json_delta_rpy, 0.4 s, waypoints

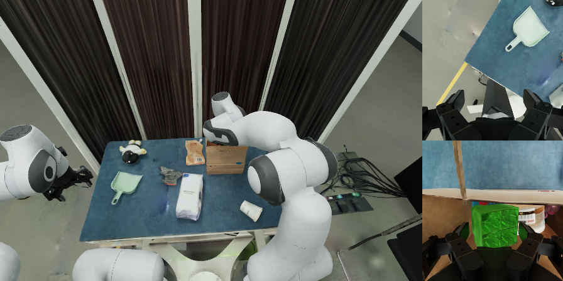R 573 -138 193, -2 -22 -98, -2 98 -22, 75. L 254 466 344, 0 0 -100, 60 -80 0, 85. Camera -116 -2 1090, 63 -3 -78, -3 -100 2

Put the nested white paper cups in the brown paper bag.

{"right": {"position": {"x": -0.2, "y": -0.2, "z": 25.3}, "rotation": {"roll": 0.9, "pitch": 0.1, "yaw": 0.1}, "grip": 1.00}, "left": {"position": {"x": 0.0, "y": 0.1, "z": 0.0}, "rotation": {"roll": -0.1, "pitch": 0.1, "yaw": -0.1}}}
